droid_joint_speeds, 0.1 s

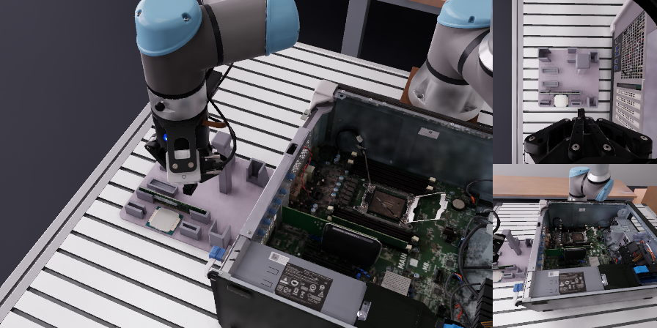R joints 44 -72 99 -117 -90 -46, 502 -324 142, 0 0 -100, -1 100 0, 0. Camera 950 -21 828, -58 -27 -77, -41 91 0

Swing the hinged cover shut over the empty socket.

[0.22, -0.61, 0.09, 0.51, 0.00, 0.19, 1.00]
